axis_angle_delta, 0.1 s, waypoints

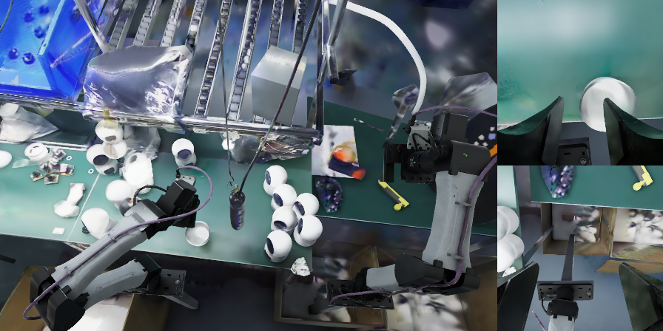R 268 -389 308, 48 -1 -88, 0 -100 2, 87. L 187 239 122, 53 -8 -85, -12 -99 2, 43. Camera -134 26 983, 53 2 -85, 5 -100 1

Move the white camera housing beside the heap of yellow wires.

left position: 2.5 1.0 0.3; rotation: 0.70 -0.60 -0.39 2.5; gripper: 8.3
